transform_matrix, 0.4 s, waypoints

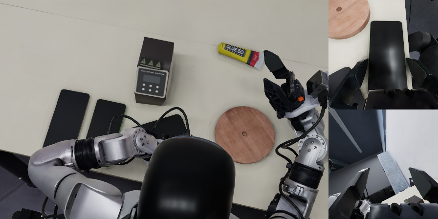R 320 -95 276, 26 68 69, 92 6 -40, 81. L 165 18 11, -1 -66 -75, -100 -1 2, 81. Camera -68 12 955, 36 9 -93, 23 -97 0
right matrix: 0.308 0.915 0.259 0.320 -0.733 0.055 0.678 -0.095 0.606 -0.399 0.688 0.276; gripper: 0.081
left matrix: 0.025 -1.000 -0.009 0.165 -0.749 -0.013 -0.662 0.018 0.662 0.023 -0.749 0.011; gripper: 0.081

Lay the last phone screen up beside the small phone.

right matrix: 0.309 0.915 0.259 0.320 -0.733 0.055 0.678 -0.095 0.606 -0.399 0.688 0.276; gripper: 0.083
left matrix: 0.038 -0.999 -0.019 0.164 -0.757 -0.016 -0.654 0.019 0.653 0.039 -0.757 0.034; gripper: 0.083
